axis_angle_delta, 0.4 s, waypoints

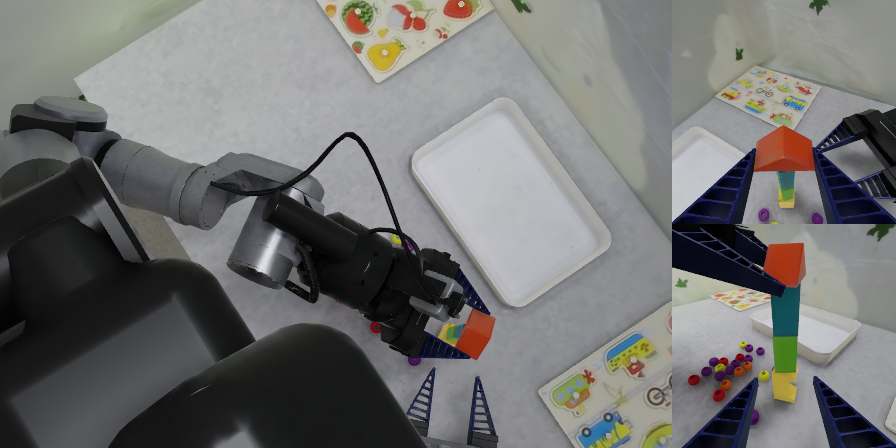R 249 -87 100, 69 70 -18, 71 -71 0, 56. L 290 -47 182, 45 -80 -40, -87 -49 -1, 56. Camera 133 14 1114, 10 15 -98, 83 -56 0

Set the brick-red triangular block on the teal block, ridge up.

right position: 0.0 0.0 0.0; gripper: 5.6
left gripper: 8.3
